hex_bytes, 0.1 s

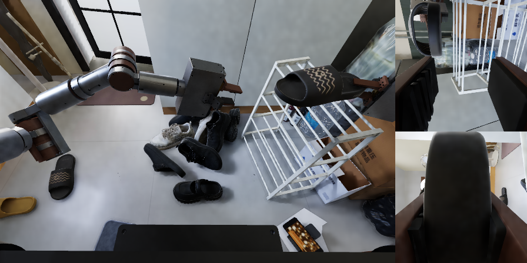R 456 365 429, -92 0 38, 0 100 0, 23. L 96 359 387, 93 33 17, -32 94 -9, 36. Base. Camera 990, 0 81 59, 100 0 0

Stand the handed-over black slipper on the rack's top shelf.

8E383F7BB7FD7F8809FFF7AB93E73A80D7DA7E381A800800800
